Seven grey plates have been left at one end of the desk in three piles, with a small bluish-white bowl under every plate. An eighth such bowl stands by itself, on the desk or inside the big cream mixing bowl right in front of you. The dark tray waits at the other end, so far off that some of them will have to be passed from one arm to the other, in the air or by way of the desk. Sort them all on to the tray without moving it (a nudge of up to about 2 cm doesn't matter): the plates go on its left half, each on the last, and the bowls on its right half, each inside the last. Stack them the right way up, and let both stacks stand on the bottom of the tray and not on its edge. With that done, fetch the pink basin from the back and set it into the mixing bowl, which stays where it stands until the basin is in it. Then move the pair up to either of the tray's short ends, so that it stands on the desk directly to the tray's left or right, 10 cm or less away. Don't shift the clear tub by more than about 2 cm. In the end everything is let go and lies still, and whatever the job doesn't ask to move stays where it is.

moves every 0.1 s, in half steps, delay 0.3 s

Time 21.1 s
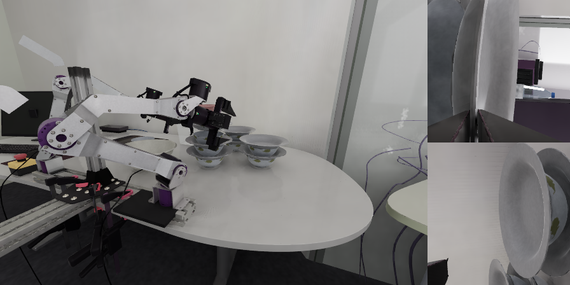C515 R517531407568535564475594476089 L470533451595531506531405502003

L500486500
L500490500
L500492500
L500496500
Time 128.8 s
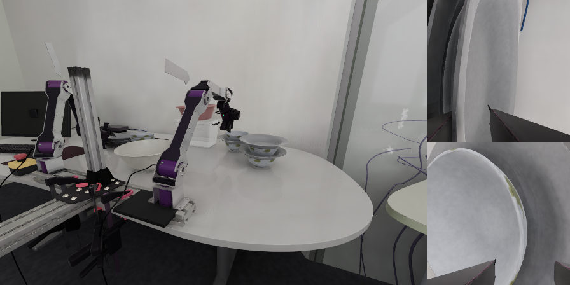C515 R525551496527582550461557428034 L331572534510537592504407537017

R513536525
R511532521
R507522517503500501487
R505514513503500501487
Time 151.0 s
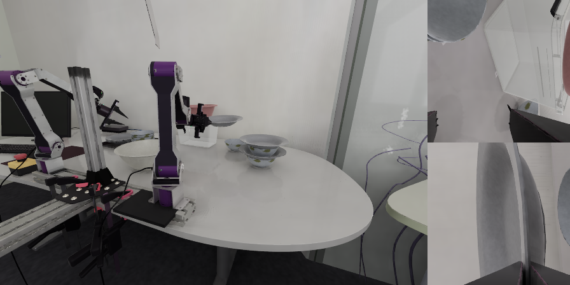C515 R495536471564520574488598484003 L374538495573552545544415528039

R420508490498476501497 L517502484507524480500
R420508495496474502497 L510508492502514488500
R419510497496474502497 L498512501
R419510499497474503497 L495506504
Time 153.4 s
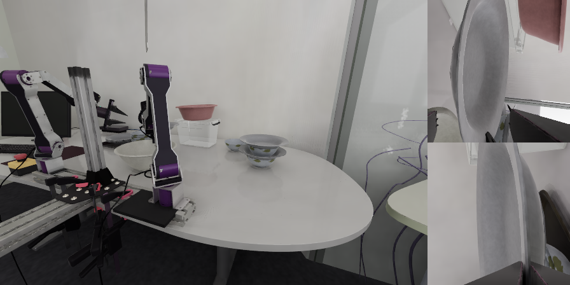C515 R423545478485528595505596473003 L378534489589534529532406510039

R478504500498492501497
R478504500500492500497
R485506500
R492506501
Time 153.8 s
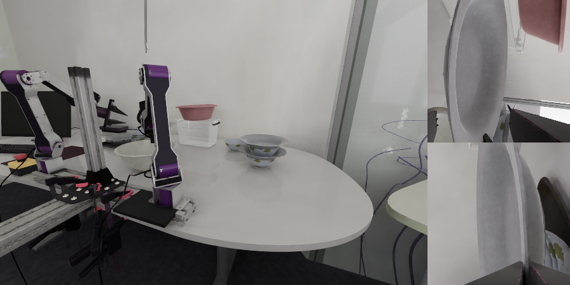C515 R420544478482528594506596473003 L378534489589534529532406510039

R496502502
hold
hold
hold
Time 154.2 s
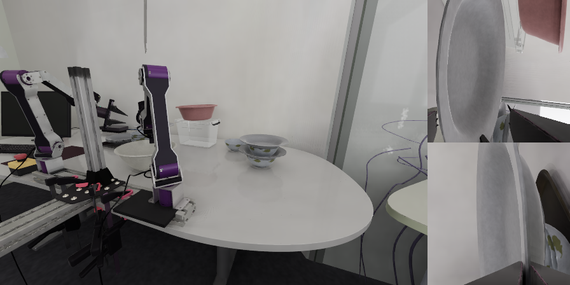C515 R418545478479528594507596472003 L378534489589534529532406510039

hold
hold
hold
hold
L517516504501500497500
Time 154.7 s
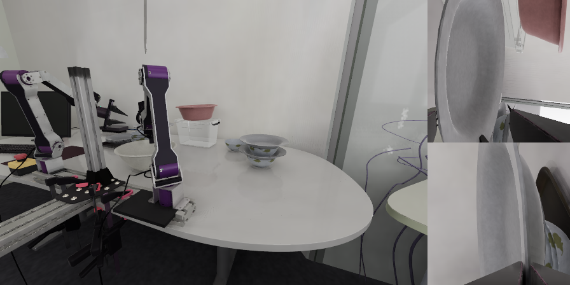C515 R418545478478528594507596473003 L378534489589534529532406510039

L531534507502500495500
L539544505
L536542504
L530530505
L519518503
L516514502
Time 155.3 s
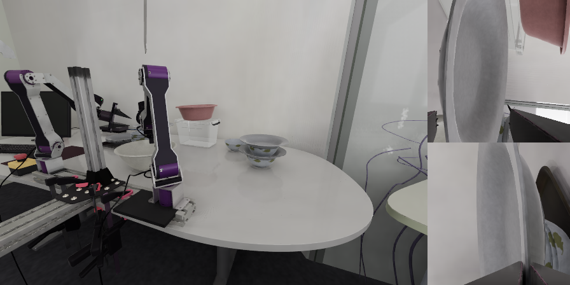C515 R418545478478528594507596473003 L383539491590531530530405509039

L517510504
L519512503
L517512504
L516510502
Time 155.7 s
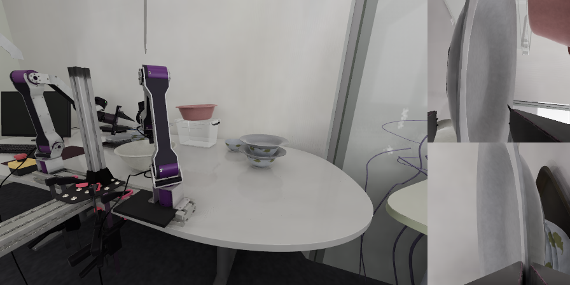C515 R418545478478528594507596473003 L386542492590531530530405509039

L514510503
L514508503
L510506502499500498461
L506504500499500498461
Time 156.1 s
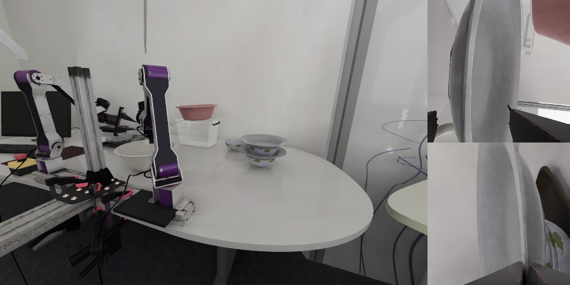C515 R418545478478528594507596473003 L389544492590531529530405509039

L504502498500500500475
L504500498500500500495
hold
hold
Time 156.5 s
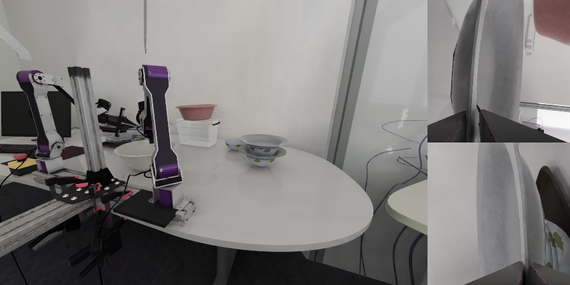C515 R418545478478528594507596473003 L390545493590531530529405510004

hold
hold
hold
hold
hold
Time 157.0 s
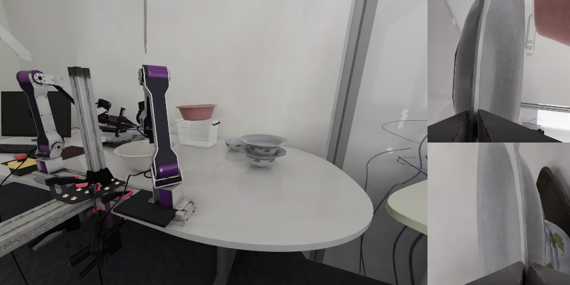C515 R418545478478528594507596473003 L390545493590531530530405510003

R500500500500500500527
R500500500500500500527
R499502498498500501519
R501508497 L496494506
R501506497 L498494505
R501506497 L497496503
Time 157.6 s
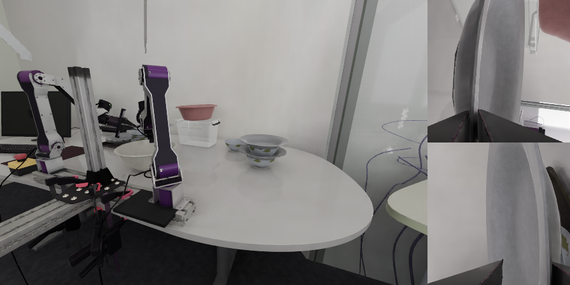C515 R418544479478527594506596474027 L391547492590532529530405511003

R501506497 L497496503
R500504500 L499496503
R500504500
R505498472
R512494445
R526490437499502498500 L475502519500488500498
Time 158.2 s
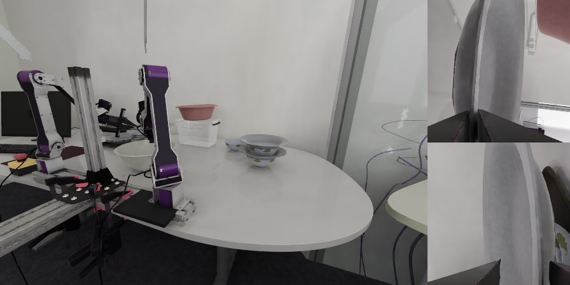C515 R418544479478527594506596474029 L391546493590531529530405511003

R538488445497506499500 L450504536500474500498
R557490470493512499500 L435500547502464499498
R570494492488516498500 L432496546502464499498
R580496510486518497500 L436492544502466499498
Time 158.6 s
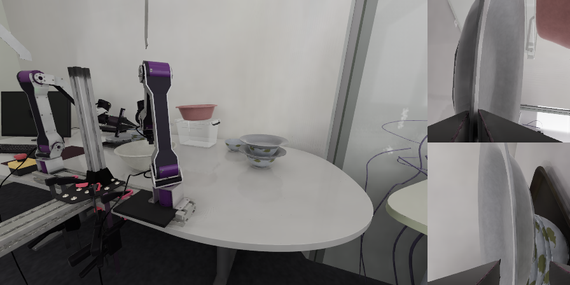C515 R421544470478529593506596472029 L388546495589531533529405512003

R581496516486518497500 L435490547503466501498
R578492521489518500506 L435488547503466501498
R577494522489518500506 L435488547502466499498
R577498522487518499500 L435492547502466499498
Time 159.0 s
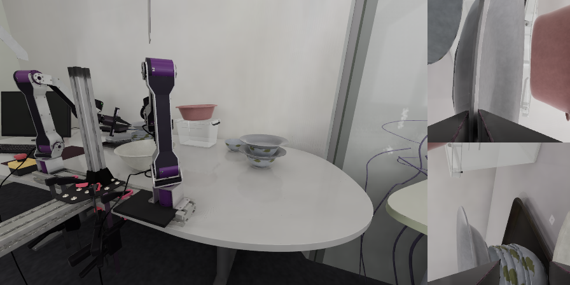C515 R433545467487539591506592462029 L376545504579531553525405518003

R575498525487518499500 L433498548503466501498
R576498526487518501500 L433504548501466502498
R576500526487518501500 L435506547500466500498
R576504526485518500500 L436508549502466499498
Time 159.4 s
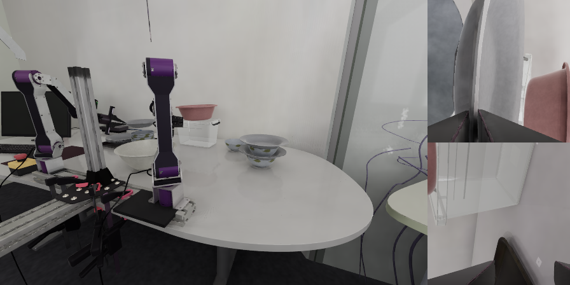C515 R447545471498547588502588453034 L363544513565531569521405523003

R576504526486518502500 L434508549503466501498
R574504527486516502500 L435512547501466502498
R576506526486516502500 L435512547500466500498
R576506526486518502500 L436516544500466500498
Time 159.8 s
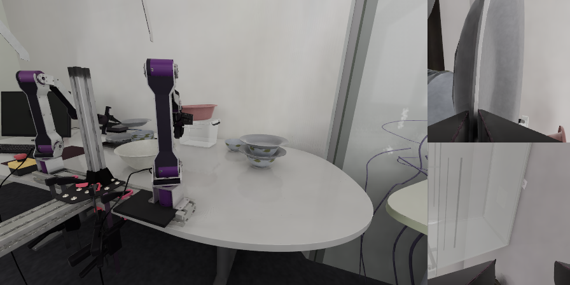C515 R459545474506555584496584445034 L352545520550531581516405527003

R576506526486518502500 L434522545498464501498
R574508527486518504500 L449542532494468502498
R575510529486518504500 L462558523493472503498
R574514527488518503500 L482574510492484501498
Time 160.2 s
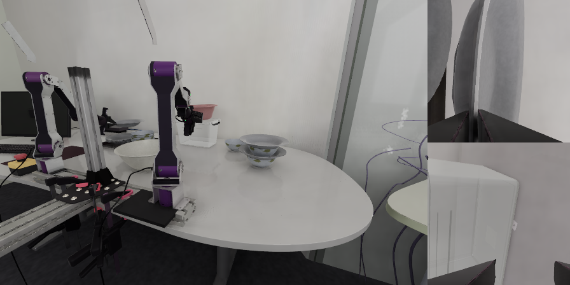C515 R474546479514564576488577437034 L338548530526532591509405531003

R574518527488518503500 L498582501494494500498
R574522525488516503500 L505586496494498500498
R574524525489516505500 L502590495
R575524525489518505500 L501560497497498499516
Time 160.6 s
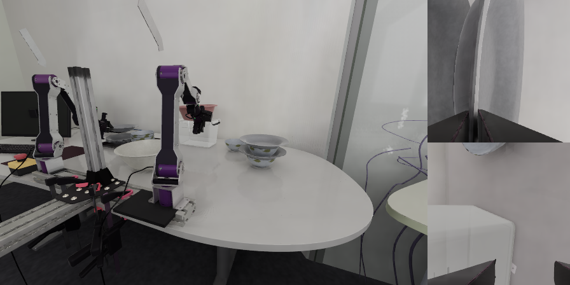C515 R487548484521571568479571433034 L331558534511535593505406535003

R574526525489518505500 L501532497497498499516
R574526525491518504500 L501510497498498501511
R574528525491518504500 L501504497
R548520517494512500500 L501506497
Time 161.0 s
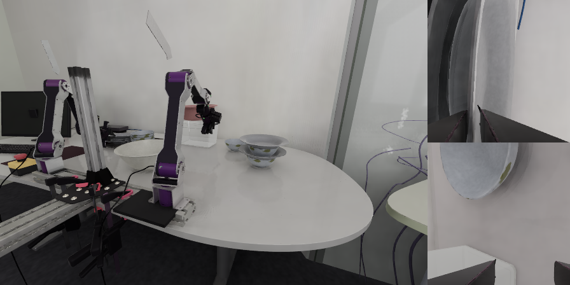C515 R500551488525576560470565430034 L331570534511537592505407537011

R544520516494510500500 L501506497
R543520514493510503500 L503504497
R548518517494510502500 L501504497
R534516509496508502500 L501504497
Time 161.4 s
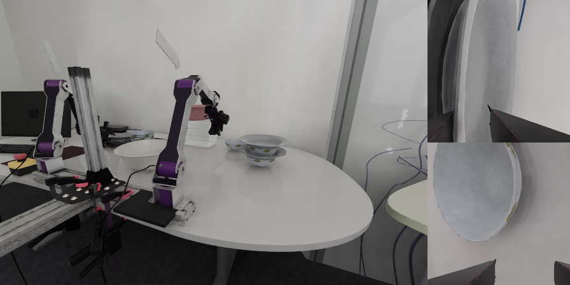C515 R510555492528580553462560430034 L331570534511537592505407537017

R527516508498506501500
R523516508
R525516507497506499500
R521514504496506500500
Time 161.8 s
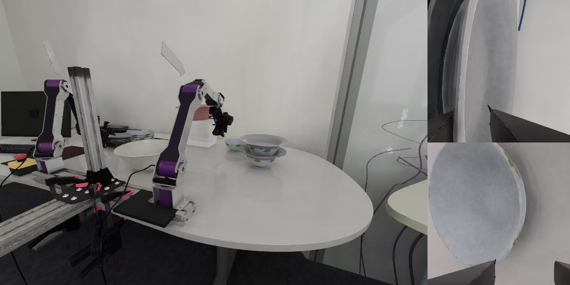C515 R516558494529582550457558430034 L331570534510537592505407537017

R519512505
R522512506
R521512504498504501500
R519512503
